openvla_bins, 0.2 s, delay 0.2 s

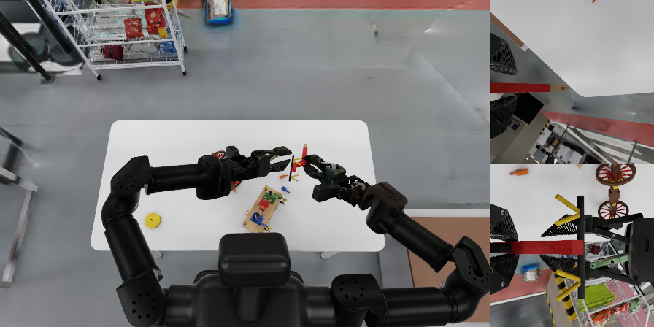R 218 -10 1188, -54 -42 72, 6 -88 -47, 14. L 164 -24 1210, 82 -18 55, 11 -88 -45, 27. Camera 1346, -1 -37 -93

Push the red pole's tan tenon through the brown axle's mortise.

124 127 130 128 126 130 0 128 128 128 128 128 128 76
